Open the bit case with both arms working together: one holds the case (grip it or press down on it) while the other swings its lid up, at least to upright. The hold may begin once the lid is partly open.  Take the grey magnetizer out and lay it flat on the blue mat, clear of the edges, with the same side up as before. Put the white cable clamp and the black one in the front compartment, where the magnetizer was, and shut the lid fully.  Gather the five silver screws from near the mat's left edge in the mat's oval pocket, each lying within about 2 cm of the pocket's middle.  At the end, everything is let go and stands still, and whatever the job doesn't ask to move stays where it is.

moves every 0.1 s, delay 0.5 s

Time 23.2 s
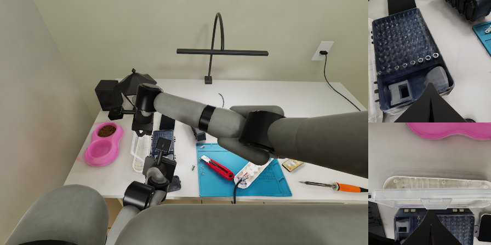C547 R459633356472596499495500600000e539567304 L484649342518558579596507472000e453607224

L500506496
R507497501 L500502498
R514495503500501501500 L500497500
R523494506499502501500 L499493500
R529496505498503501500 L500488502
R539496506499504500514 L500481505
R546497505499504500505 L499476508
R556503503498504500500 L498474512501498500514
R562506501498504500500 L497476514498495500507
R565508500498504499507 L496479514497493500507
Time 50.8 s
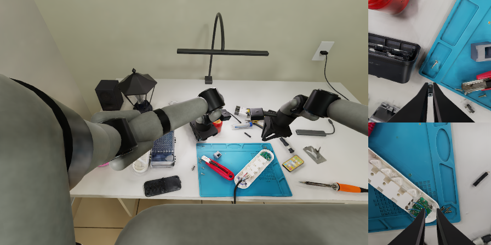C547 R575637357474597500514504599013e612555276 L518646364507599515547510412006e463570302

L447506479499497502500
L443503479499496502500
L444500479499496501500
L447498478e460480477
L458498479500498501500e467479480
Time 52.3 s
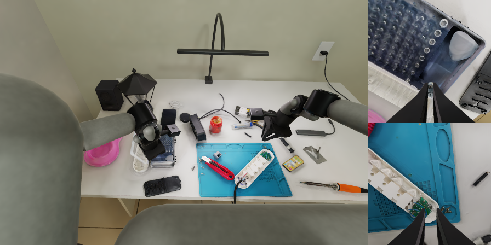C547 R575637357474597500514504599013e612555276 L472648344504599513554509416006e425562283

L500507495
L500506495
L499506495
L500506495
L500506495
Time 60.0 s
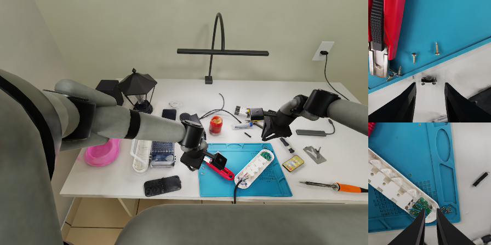C547 R575637357474597500514504599013e612555276 L509657339500600500456500410033e451553302

L500502501
L501501501
L501500501500501500481
L501500501500501500481
L500500500500500500490
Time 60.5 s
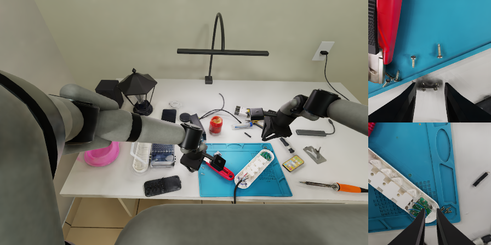C547 R575637357474597500514504599013e612555276 L509660339500600500457500410033e452555302

hold
hold
hold
L499500500500500500506
hold
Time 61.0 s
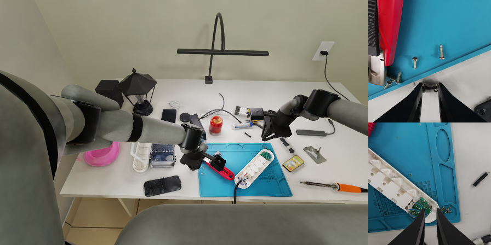C547 R575637357474597500514504599013e612555276 L509661340500600500456500410018e452555302

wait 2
L499498501
L498496502
L498494502
L498492502
L498490502
L498489502
L497487502
L496486503
L495483504
L496480504
L495478504
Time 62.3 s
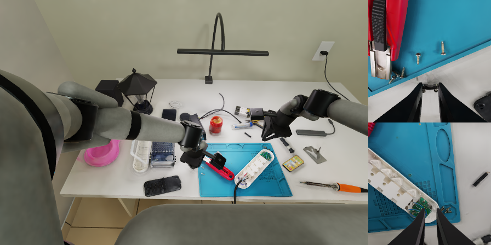C547 R575637357474597500514504599013e612555276 L509658340501600501455501411018e451553302

L492477504
L474482503500489501500
L459487503500479501500
L446494505500475501500
L444497507500475501500
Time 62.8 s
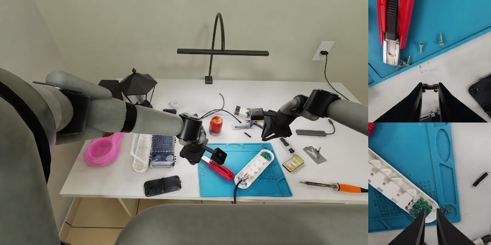C547 R575637357474597500514504599013e612555276 L509651341501600500455500411018e448548302

L450500504500477501500
L456500501499480500500
L475506499499488500500
L488511499500494501500
L498514498
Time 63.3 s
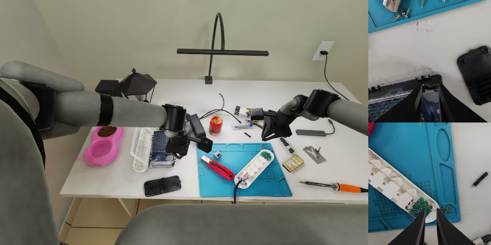C547 R575637357474597500514504599013e612555276 L493644343500600500480500402018e440543298

L499513501
L499510504
L501508504
L501506504
L500507503
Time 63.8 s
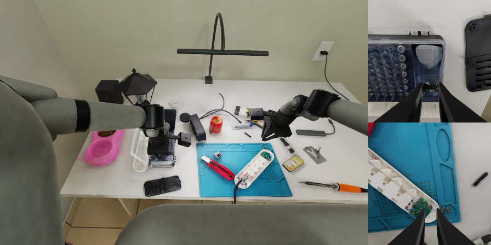C547 R575637357474597500514504599013e612555276 L478647343500600500503500400018e433545293

L500504503
L502501503
L503499503
L502499503
L502499503
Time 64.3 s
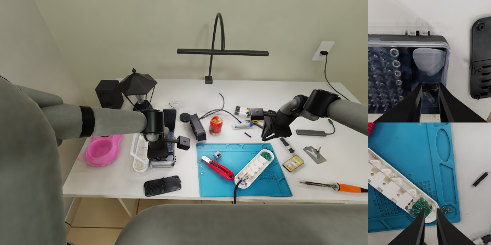C547 R575637357474597500514504599013e612555276 L477652343499600499505499400018e433548293

L501499503
hold
hold
hold
hold
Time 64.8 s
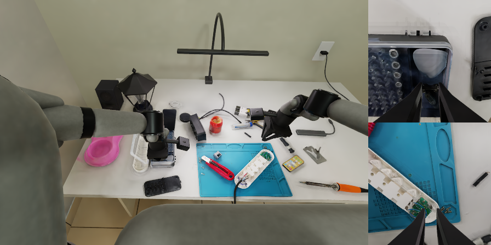C547 R575637357474597500514504599013e612555276 L477653343499600499504499400018e434549293

hold
L501500500500500500514
L500500500500500500505
hold
hold
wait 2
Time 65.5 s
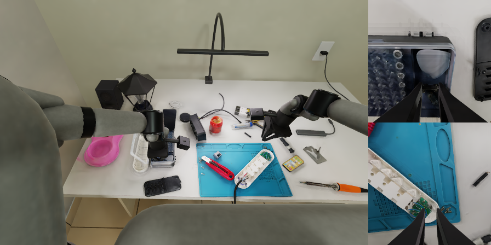C547 R575637357474597500514504599013e612555276 L477653344500600500504500400021e434549293

hold
L499498501
L498495501
L497493501
L498491501
L498488501
L498487501
L496486500
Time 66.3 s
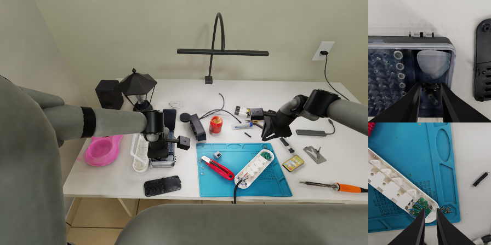C547 R575637357474597500514504599013e612555276 L477652344500600500504500400024e434548293

L494486500
L485475505499499500488
L478465508499499500488
L470457510501499500482
L468455507501499500489
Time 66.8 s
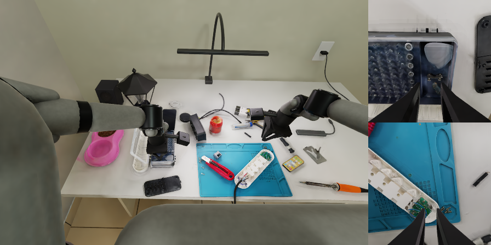C547 R575637357474597500514504599013e612555276 L477648346500600501503501400023e433545293

L458471504
L450486505
L452503502
L457510503
L481523500
